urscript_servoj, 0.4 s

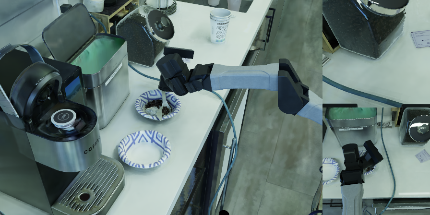R joints 8 157 145 -20 54 41, 676 -27 58, 61 -73 -31, -79 -56 -24, 7. Camera 258 899 790, 32 -70 -64, -91 -42 0
servoj([0.1377, 2.7372, 2.5319, -0.3544, 0.9376, 0.7199])
rq_move(229)

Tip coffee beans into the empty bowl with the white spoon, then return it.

servoj([0.1379, 2.6388, 2.5087, -0.3581, 0.9447, 0.6893])
rq_move(254)
